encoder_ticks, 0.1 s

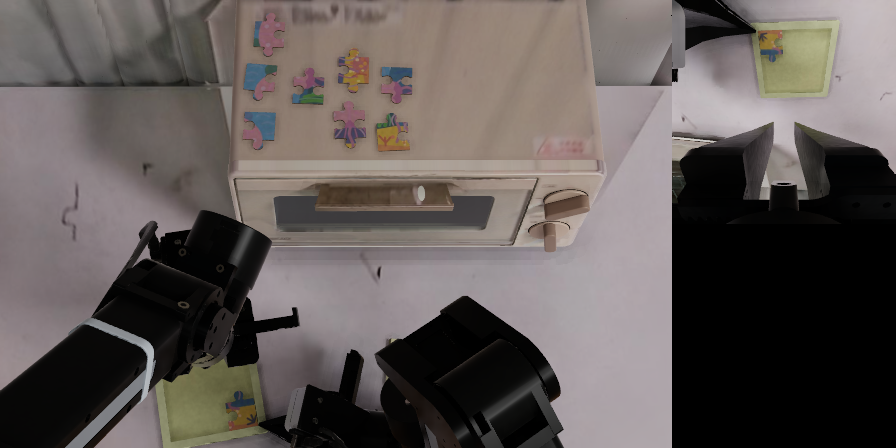R joints 32 146 37 84 -41 -18, 272 61 12, 23 91 -34, -97 24 0, 0. L joints -28 102 62 -37 -9 -32, 327 114 122, 23 3 -97, -13 99 0, 19. Camera 7 3 1112, 41 -1 -91, -3 -100 0
2409,3713,2473,3002,1586,1840,0,1725,3206,2751,1631,1942,1687,19

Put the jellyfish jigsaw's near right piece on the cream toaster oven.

2409,3713,2473,3002,1586,1840,0,1735,3253,2717,1665,1972,1681,20
